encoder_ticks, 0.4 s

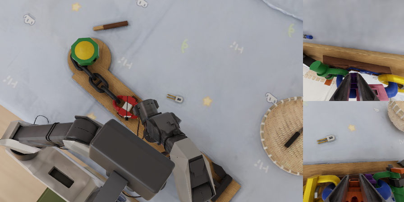R joints 57 132 -104 57 -36 64, 282 -41 76, 23 -25 -94, -13 -97 22, 21. L joints -74 131 -55 -37 51 136, 221 -70 60, 70 -26 -67, 13 96 -24, 13. Camera 167 -38 1190, 15 11 -98, 58 -82 0
2692,3547,865,2696,1639,2778,21,1210,3543,1419,1624,2627,3599,13

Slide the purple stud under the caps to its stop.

2693,3548,862,2698,1639,2779,35,1214,3535,1407,1669,2622,3578,0
